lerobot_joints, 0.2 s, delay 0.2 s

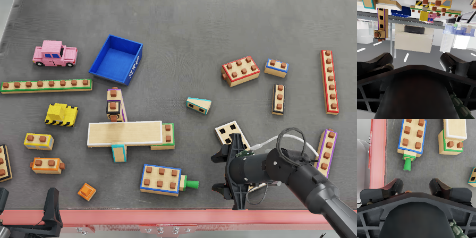R joints 16 75 -41 30 41 86, 245 -132 84, 24 43 -87, 97 -2 26, 46. L joints -1 1 0 -3 7 -4, 188 274 149, 100 -8 -6, 7 99 -12, 86. Camera -6 -4 840, 46 -5 -88, -4 -100 3
{"right_j1.pos": 16.2, "right_j2.pos": 74.8, "right_j3.pos": -41.5, "right_j4.pos": 30.2, "right_j5.pos": 40.6, "right_j6.pos": 85.8, "right_grip.pos": 54, "left_j1.pos": -0.8, "left_j2.pos": 1.3, "left_j3.pos": 0.3, "left_j4.pos": -3.0, "left_j5.pos": 6.6, "left_j6.pos": -3.7, "left_grip.pos": 100}

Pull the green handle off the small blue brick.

{"right_j1.pos": 18.1, "right_j2.pos": 79.5, "right_j3.pos": -44.1, "right_j4.pos": 34.7, "right_j5.pos": 45.2, "right_j6.pos": 92.7, "right_grip.pos": 54, "left_j1.pos": -0.8, "left_j2.pos": 1.3, "left_j3.pos": 0.3, "left_j4.pos": -3.0, "left_j5.pos": 6.6, "left_j6.pos": -3.7, "left_grip.pos": 100}
